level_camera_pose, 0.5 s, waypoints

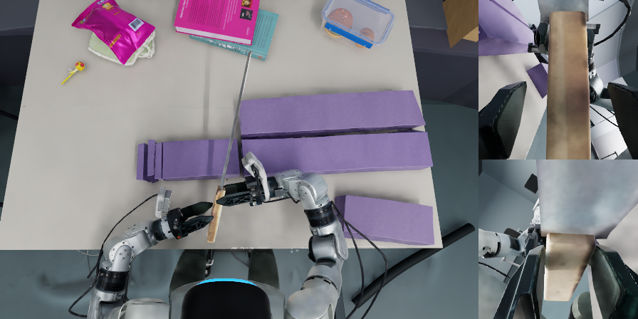R -11 708 84, -98 2 -19, -8 84 54, 31. L -38 727 49, 93 -13 33, 6 -85 -52, 61. Camera 854, 4 97 24, 100 -4 0
R497677271402502481492584554031 L490682262593487533506415448061

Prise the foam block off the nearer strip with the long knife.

R497677271402502481492584554000 L494681264594486533506415448062
